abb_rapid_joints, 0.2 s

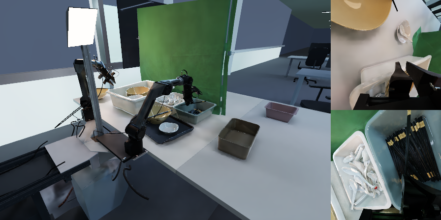R joints 3 131 -122 9 65 27, 543 -229 115, 34 18 -92, -35 -88 -31, 5. L joints 42 87 -67 -24 49 -40, 327 495 182, 54 11 -83, 84 4 55, 19. Camera -410 -908 572, 66 63 -40, 70 -72 1
T_ROB_R: MoveAbsJ [2.6,131.3,-121.9,9.5,64.8,26.6], vmax, fine, tool0;
T_ROB_R: g_MoveTo 4.5;
T_ROB_L: MoveAbsJ [41.9,86.9,-67.3,-23.7,48.9,-40.1], vmax, fine, tool0;
T_ROB_L: g_MoveTo 18.6;

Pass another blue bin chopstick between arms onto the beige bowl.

T_ROB_R: MoveAbsJ [2.8,130.7,-121.5,9.1,64.4,26.5], vmax, fine, tool0;
T_ROB_R: g_MoveTo 0.0;
T_ROB_L: MoveAbsJ [41.6,86.6,-67.5,-23.5,48.9,-40.7], vmax, fine, tool0;
T_ROB_L: g_MoveTo 19.3;
